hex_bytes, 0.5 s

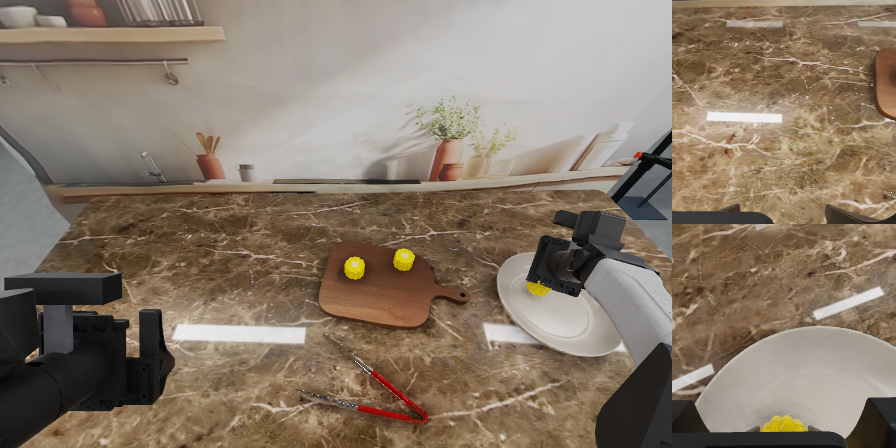R 462 586 372, 29 76 58, 89 0 -45, 39. L -258 421 138, 0 71 70, 100 0 0, 74. Camera 625, 0 73 69, 100 0 0

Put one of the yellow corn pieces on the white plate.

7FB7FE80D800800800FFF800800800800800800008
